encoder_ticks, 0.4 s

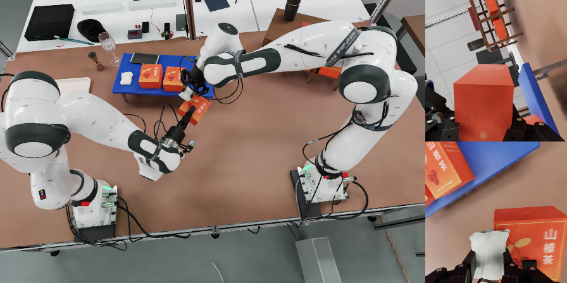R joints 38 7 19 -119 25 147 75, 334 49 283, -1 47 -89, -60 -71 -37, 37. L joints -76 11 -4 -153 133 101 -58, 282 42 217, 83 -55 -2, 17 30 -94, 50. Camera -320 -10 1136, 43 -3 -90, -10 -99 -2
2482,2131,2260,692,2332,3725,2899,37,1185,2178,2004,306,3566,3199,1384,50

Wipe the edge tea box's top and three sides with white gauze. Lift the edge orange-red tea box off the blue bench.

2482,2135,2259,699,2324,3721,2905,0,1184,2182,2006,308,3569,3196,1383,11
